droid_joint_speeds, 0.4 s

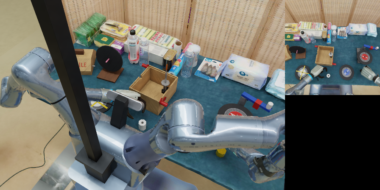R joints 27 -60 -8 -93 -108 52 -49, 293 -347 80, 13 -29 -95, 42 88 -21, 45, tips -20 92 123, -36 127 142, -40 79 99, -55 78 85, -68 79 71. L joints 2 -103 -37 -107 24 11 92, 260 51 66, -30 -64 -71, 91 -42 0, 51, tips -4 91 127, 12 130 149, 17 79 86, 33 80 75, 51 81 70. Camera -310 -278 963, 58 31 -76, 47 -88 0

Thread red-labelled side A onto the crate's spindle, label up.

[0.03, 0.10, 0.08, -0.24, -0.03, -0.39, -1.13, 0.57, 0.000, 0.000, 0.000, 0.000, 0.000, 0.000, 0.000, 0.000, 0.000, 0.000, 0.000, 0.000, 0.000, 0.000, 0.000, 0.00, 0.00, 0.00, 0.00, 0.00, 0.00, 0.00, 0.45, 0.000, 0.000, 0.000, 0.000, 0.000, 0.000, 0.000, 0.000, 0.000, 0.000, 0.000, 0.000, 0.000, 0.000, 0.000]
